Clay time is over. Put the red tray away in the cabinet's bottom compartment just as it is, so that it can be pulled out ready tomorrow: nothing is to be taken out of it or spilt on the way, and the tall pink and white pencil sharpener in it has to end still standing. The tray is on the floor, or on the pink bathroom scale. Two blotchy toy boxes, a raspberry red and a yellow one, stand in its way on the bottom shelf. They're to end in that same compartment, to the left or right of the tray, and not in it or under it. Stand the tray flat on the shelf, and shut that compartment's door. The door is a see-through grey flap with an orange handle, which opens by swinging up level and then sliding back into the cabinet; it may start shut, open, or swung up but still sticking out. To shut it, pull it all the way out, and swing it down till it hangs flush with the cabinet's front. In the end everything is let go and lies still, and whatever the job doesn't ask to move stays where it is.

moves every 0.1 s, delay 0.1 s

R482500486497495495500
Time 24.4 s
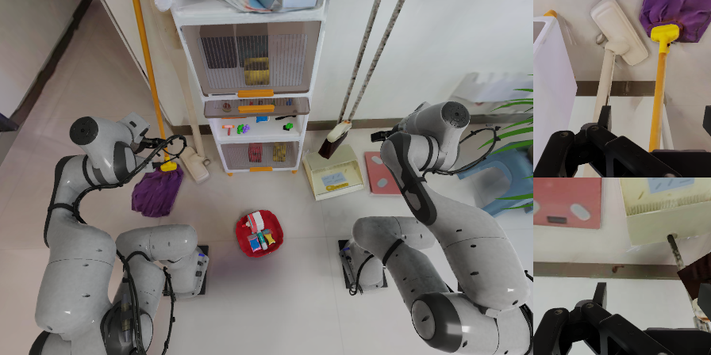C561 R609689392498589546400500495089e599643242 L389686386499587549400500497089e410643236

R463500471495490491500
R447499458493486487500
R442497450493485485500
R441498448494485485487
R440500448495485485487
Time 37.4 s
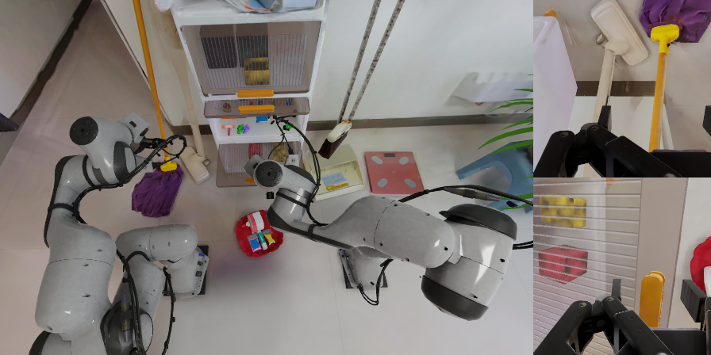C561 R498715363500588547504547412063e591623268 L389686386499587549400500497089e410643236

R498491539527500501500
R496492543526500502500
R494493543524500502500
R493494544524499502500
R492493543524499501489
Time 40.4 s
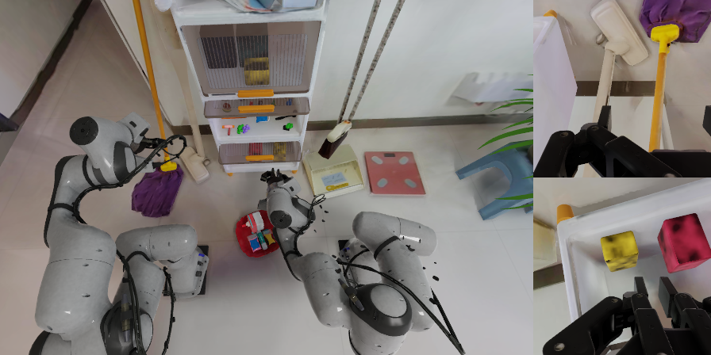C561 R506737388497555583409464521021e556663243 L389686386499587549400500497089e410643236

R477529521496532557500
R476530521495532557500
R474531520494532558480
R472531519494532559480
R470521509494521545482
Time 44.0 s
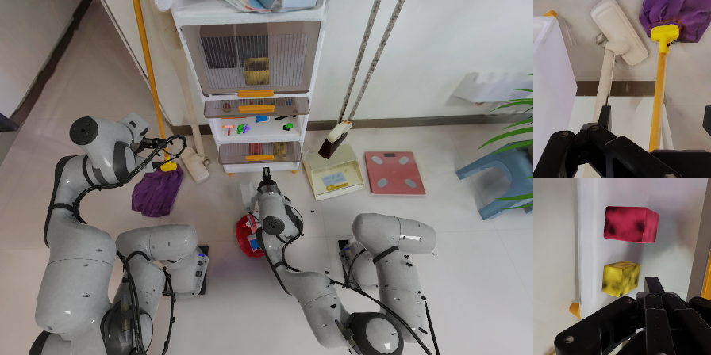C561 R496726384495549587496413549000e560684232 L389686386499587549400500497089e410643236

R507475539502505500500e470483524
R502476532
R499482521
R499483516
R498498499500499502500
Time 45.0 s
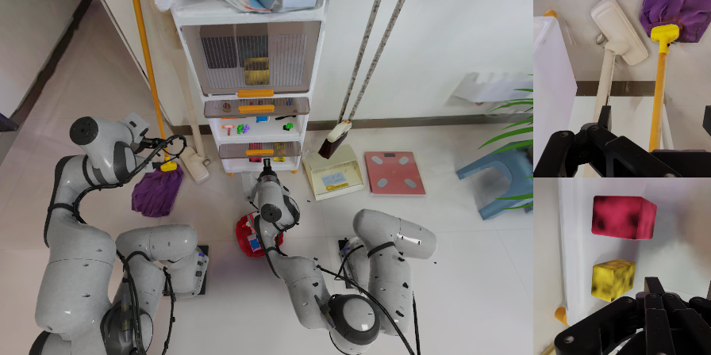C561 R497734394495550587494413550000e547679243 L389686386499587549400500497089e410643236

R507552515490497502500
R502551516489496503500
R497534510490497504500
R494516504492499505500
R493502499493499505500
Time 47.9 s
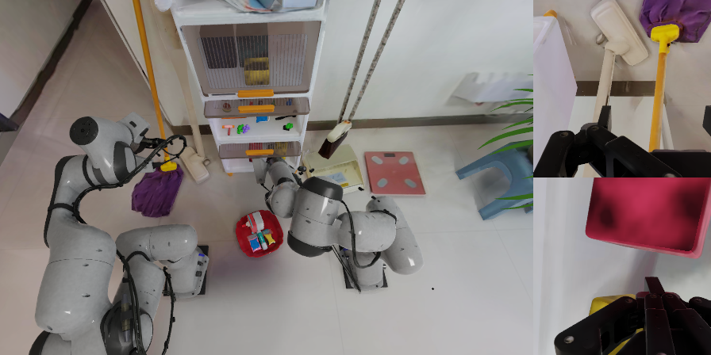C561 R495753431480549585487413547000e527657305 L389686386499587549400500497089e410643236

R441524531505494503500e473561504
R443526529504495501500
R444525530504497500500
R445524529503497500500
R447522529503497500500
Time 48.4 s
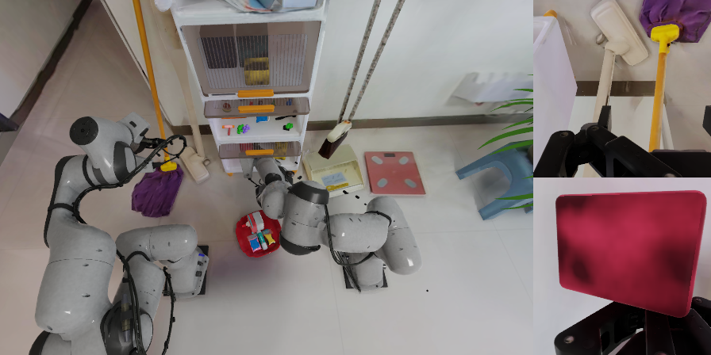C561 R475754439473543586486410541000e522669307 L389686386499587549400500497089e410643236

R456522525502498501500
R463522522
R473523513500499500500e491540502
R478523505e494530500
R484523497498499499500
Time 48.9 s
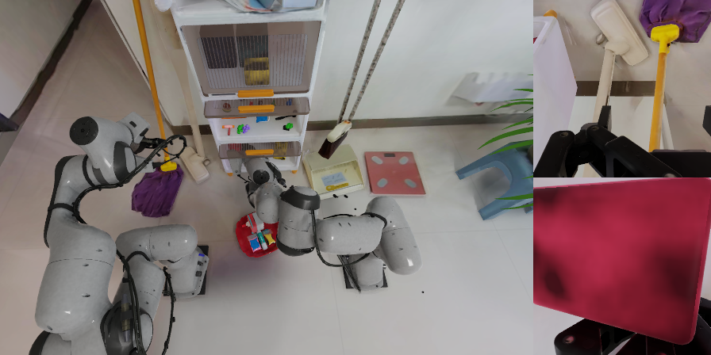C561 R463753444469540586486408538000e519678308 L389686386499587549400500497089e410643236

R488523490497500499500
R493523488496500498500
R498523488496500498500
R518522498497504498500
R537522506498507498500e497513495
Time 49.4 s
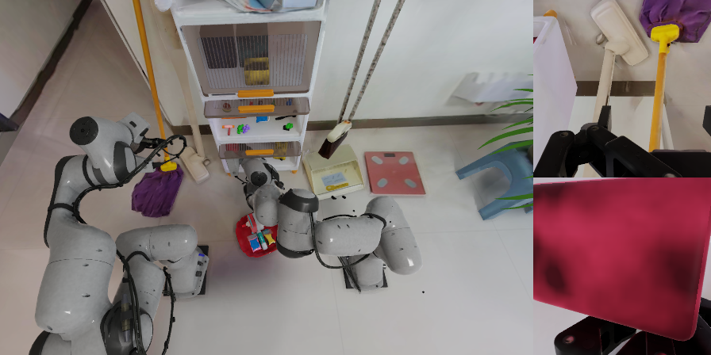C561 R461754442469540586487408538000e519679306 L389686386499587549400500497089e410643236

R555521501498510498500e498507488
R566519494497512498500
R570518485497513498500
R571515478496514499500
R572512477496515500500
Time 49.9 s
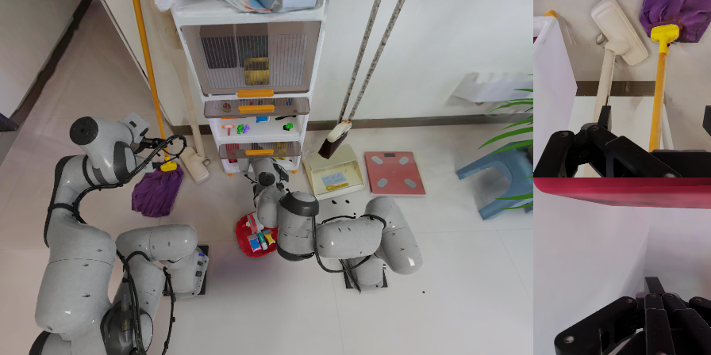C561 R482756443482542589490409541000e519679303 L389686386499587549400500497089e410643236

R572510477496515501500
R571510486496518501500
R568510493497520501500
R555509501498519501500
R541509505500516501500
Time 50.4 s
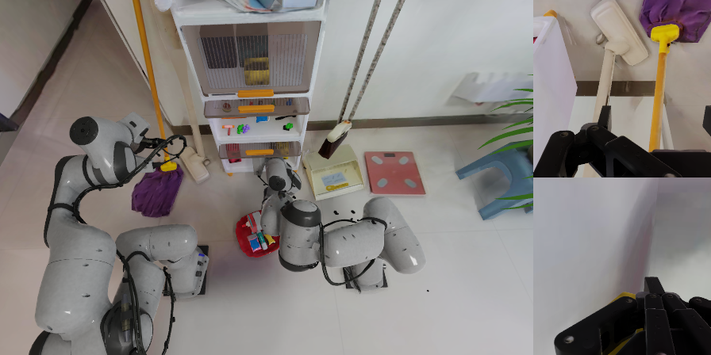C561 R507756440500544590499410544000e520677295 L389686386499587549400500497089e410643236

R530509506501512500500
R524510505502509500500
R517510504502506500500
R512510503501505500500
R495509495500499500500
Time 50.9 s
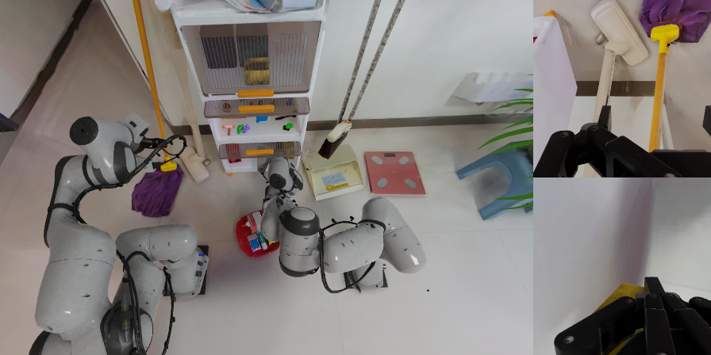C561 R513756441507544590503410544000e519680292 L389686386499587549400500497089e410643236

R479509487498494500500
R470508471496490500500
R465508456493487500500
R471505442490487499500
R477502434488487499500
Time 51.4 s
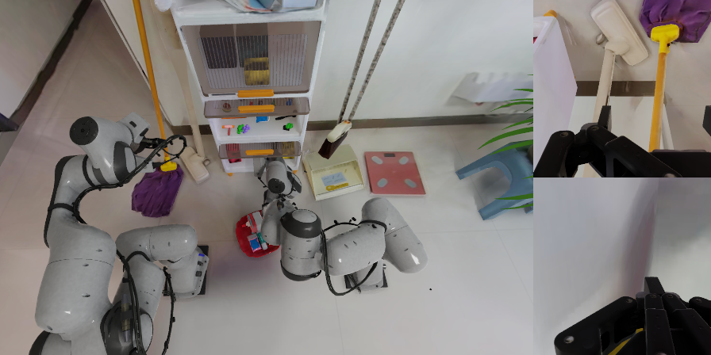C561 R503756432498545589499411545000e522675287 L389686386499587549400500497089e410643236

R486498429488491499500
R492496426489494499500
R498493426491496499500
R503491428492499498500
R506496449494500498500
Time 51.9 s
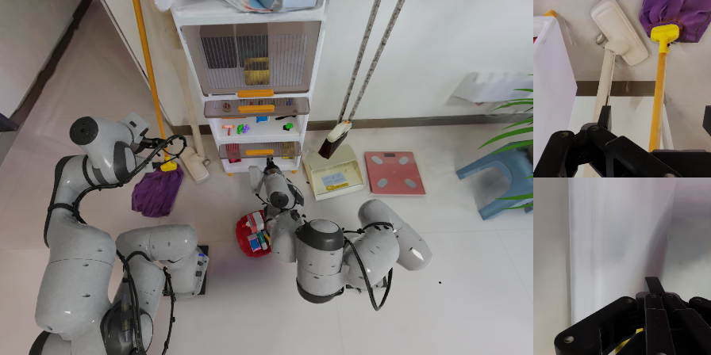C561 R498751407489553584494415553000e531661273 L389686386499587549400500497089e410643236

R507500471496501498500
R508503491497502498500
R509504504498503499500
R507503507498503499500
R504504505
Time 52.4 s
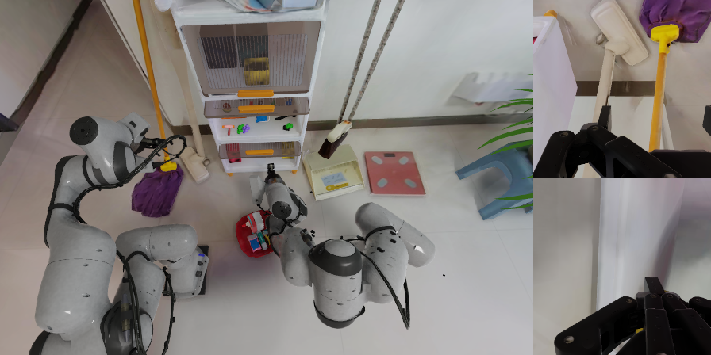C561 R500750399489555583493417555000e538659263 L389686386499587549400500497089e410643236

R502504503
R498503502
R497502501
R496501501
R497501501
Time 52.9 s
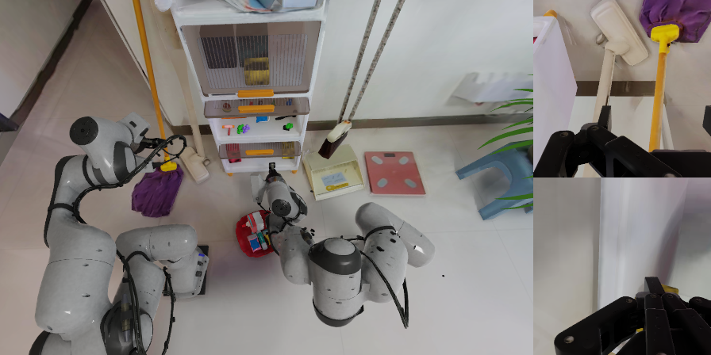C561 R501751399491557582494418556000e538659264 L389686386499587549400500497089e410643236

R498501501
hold
hold
hold
hold
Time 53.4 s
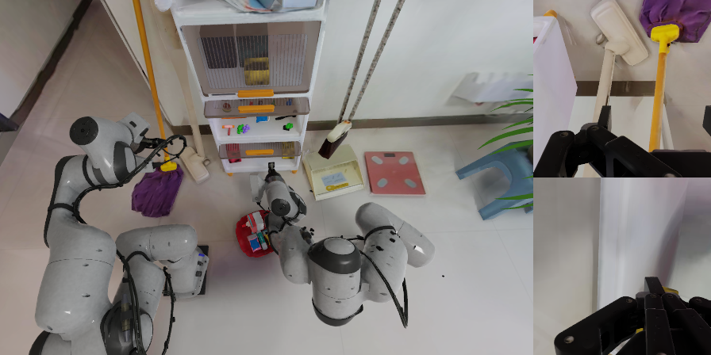C561 R500751400491557582493418557000e538659263 L389686386499587549400500497089e410643236

hold
R501496476499499500514
R501492453498499500505
R503487432497499500507
R505482419498499501500
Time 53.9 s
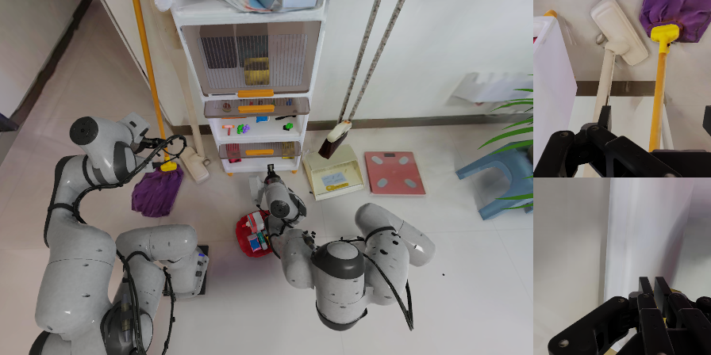C561 R499751392491561579491421560006e545659256 L389686386499587549400500497089e410643236

R509479416500499502506
R512476421502500502500
R512477427503501503500e601547426
R510477431503501503500e602550440
R506481433503500504500
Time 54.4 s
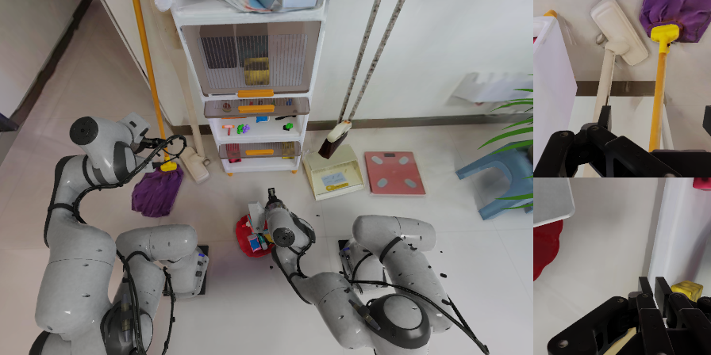C561 R501749358489567573485426565013e576664233 L389686386499587549400500497089e410643236

R503484434503500505500
R500491435502499505500
R498496435502498504500
R495502437501496504500e566535493
R492507436500496504500e556534496
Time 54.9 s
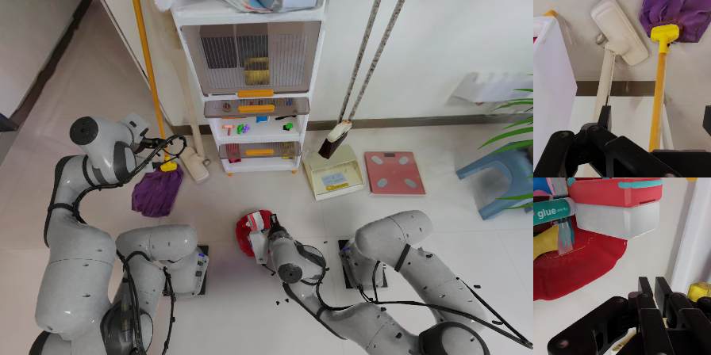C561 R501751330485569571480428566013e605673225 L389686386499587549400500497089e410643236

R488513436499495504507
R485518436499495505507
R484523436498494505510e533537499
R484526437498494505505e528540499
R486531459499497505505
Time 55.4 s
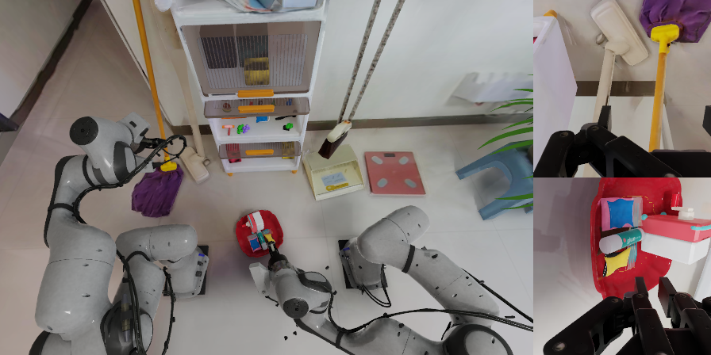C561 R498759303479573565472431567024e618679226 L389686386499587549400500497089e410643236

R488536480501499505500
R492526498502501505500
R492514506502502505500e498530495
R490503506501502506500e499523497
R490498504500502506500
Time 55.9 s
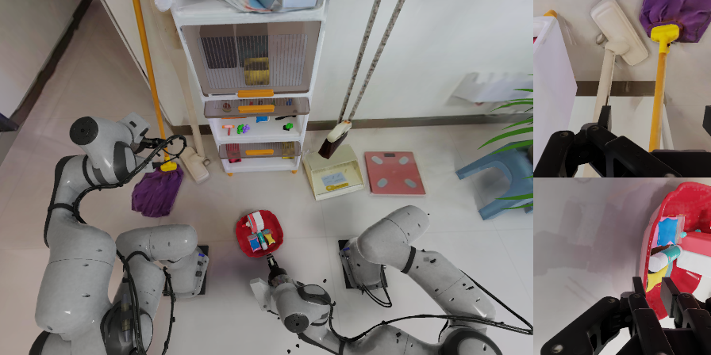C561 R497769298478572566470431566025e620686225 L389686386499587549400500497089e410643236

R492497502500501505500
R494498502500501505500
R495498502500501504500
R496498502501501503500
R498498501
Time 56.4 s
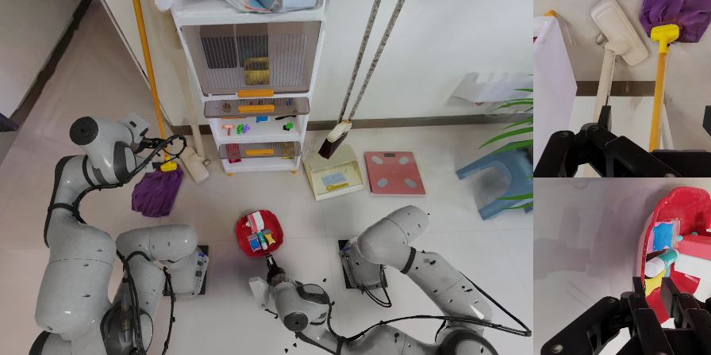C561 R496769298476572565473430567025e620689224 L389686386499587549400500497089e410643236

hold
hold
R502501499
R502501498
R502500498
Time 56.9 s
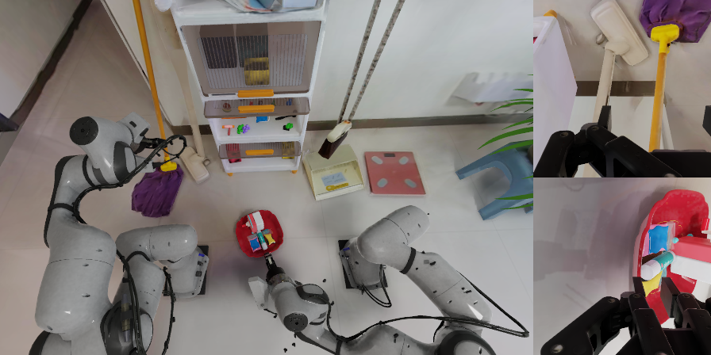C561 R495768298475571566474429566025e620690224 L389686386499587549400500497089e410643236

R502500499
R502500499
hold
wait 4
R489504499500504500500
R478509497500509500500
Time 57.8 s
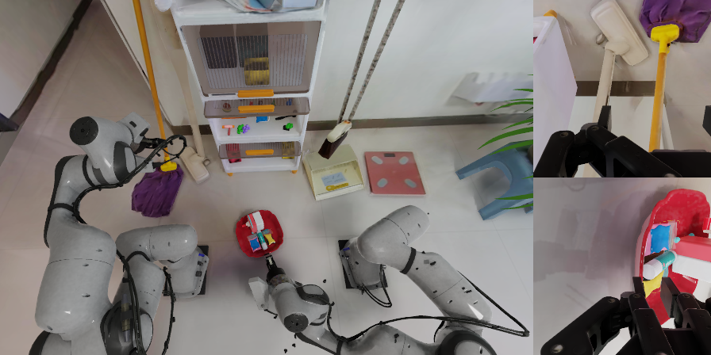C561 R495769298476571566475430567025e619691224 L389686386499587549400500497089e410643236

R477515503500508500500
R478517511501505500500
R483519519502503499500
R488520521e474517496
R488519517501499501495e479515497
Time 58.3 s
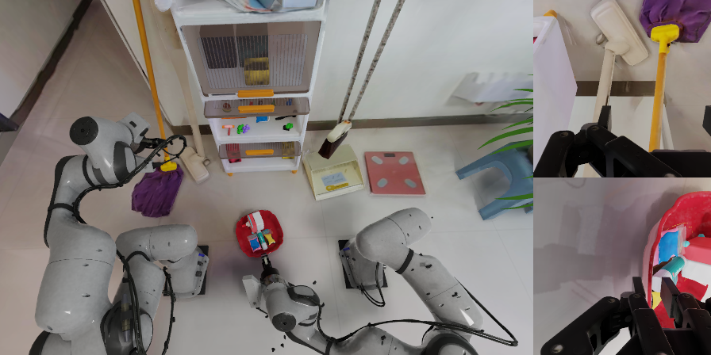C561 R492775300483572567480431569025e612694222 L389686386499587549400500497089e410643236

R487516515501498501495
R487510510501497501492
R488505506501496501500
R488501503501496501500
R489500501500496500500
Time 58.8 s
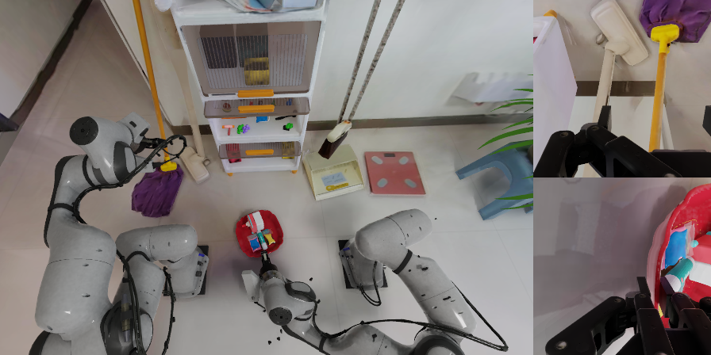C561 R491779304483571568482430569016e608697222 L389686386499587549400500497089e410643236

R489500501500496500500
R489500501500496500500
R491501502500497500500
R494501502
R497501501
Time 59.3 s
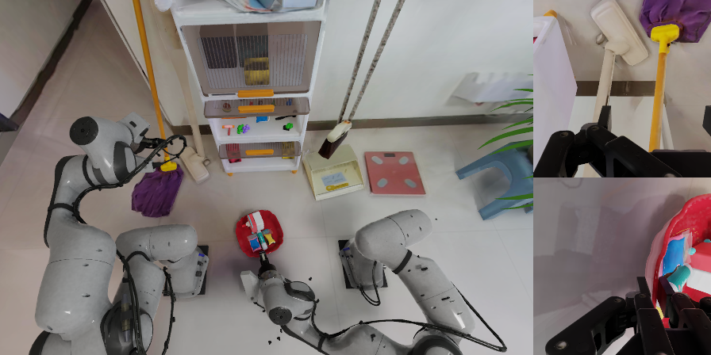C561 R489779304481571567480430568016e607697222 L389686386499587549400500497089e410643236

hold
hold
R501500499500500500484
R501500500500500500484
R501500500500500500487
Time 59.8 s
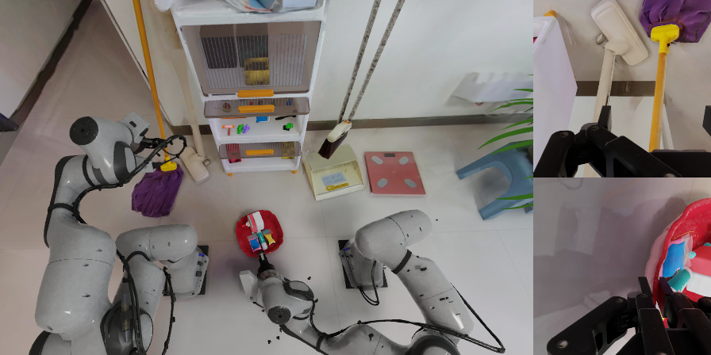C561 R488779304481571567479430568007e606697222 L389686386499587549400500497089e410643236

R501500500500500500494
R501500500500500500495
R501500500500500500495
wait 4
R501491500
R501482500
R499469504501505500495
R498457509501510500495
R497448516502515500495
R495445521502519500495
